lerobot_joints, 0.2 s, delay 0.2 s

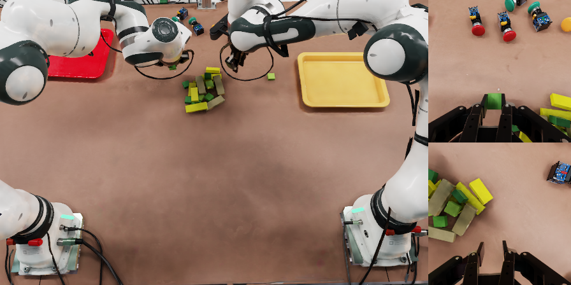R joints 15 41 25 -89 -19 124 -2, 554 -112 91, -3 -1 -100, 76 -65 -1, 36. L joints -33 31 -5 -108 46 150 -83, 581 143 83, 42 7 -91, 14 -99 -1, 26. Camera -179 -14 1016, 41 0 -91, -2 -100 -1
{"right_j1.pos": 15.4, "right_j2.pos": 40.6, "right_j3.pos": 25.3, "right_j4.pos": -88.6, "right_j5.pos": -18.9, "right_j6.pos": 123.8, "right_j7.pos": -2.5, "right_grip.pos": 41, "left_j1.pos": -32.7, "left_j2.pos": 31.2, "left_j3.pos": -4.9, "left_j4.pos": -107.7, "left_j5.pos": 46.1, "left_j6.pos": 149.5, "left_j7.pos": -82.5, "left_grip.pos": 30}

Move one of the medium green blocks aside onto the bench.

{"right_j1.pos": 17.9, "right_j2.pos": 39.2, "right_j3.pos": 26.5, "right_j4.pos": -90.6, "right_j5.pos": -25.4, "right_j6.pos": 127.8, "right_j7.pos": -11.0, "right_grip.pos": 41, "left_j1.pos": -25.8, "left_j2.pos": 24.6, "left_j3.pos": -2.8, "left_j4.pos": -118.3, "left_j5.pos": 48.4, "left_j6.pos": 158.7, "left_j7.pos": -75.0, "left_grip.pos": 0}
